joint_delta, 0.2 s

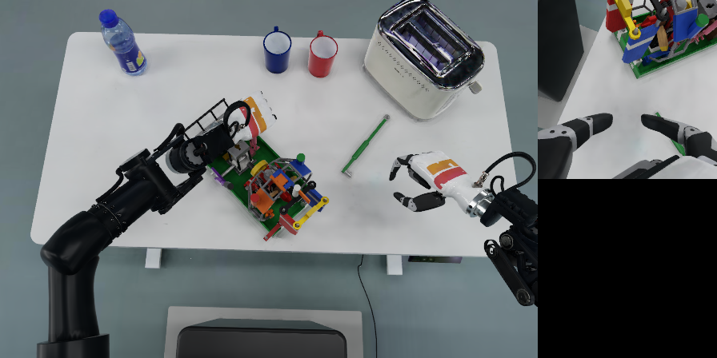R joints 96 -70 -29 92 -55 4 19, 418 -249 230, -4 59 -81, 93 32 19, 25, tips -8 108 204, -9 157 207, -16 119 145, -37 123 145, -55 128 144. L joints -90 9 20 -50 98 0 -5, 566 39 154, 25 11 -96, 64 -77 7, 19, tips -16 125 183, -11 172 183, 1 134 131, 21 141 129, 39 150 128. Camera 182 -12 1023, 29 1 -96, 4 -100 0

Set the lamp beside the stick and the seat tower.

R492492494483473491535506i500499500m500500500 L500500500500500500500481t500500500
